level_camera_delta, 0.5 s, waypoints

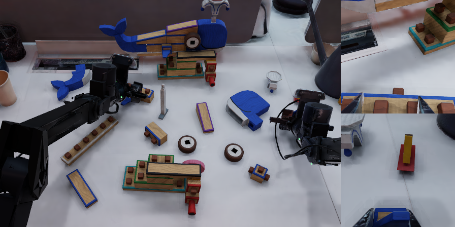R 387 688 574, 17 49 86, 98 0 -19, 31. L -117 655 668, 30 48 82, 94 1 -34, 53. Camera 707, 1 77 64, 100 -1 0

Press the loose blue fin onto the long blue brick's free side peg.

R500500500500500500488 L503495490498503500501
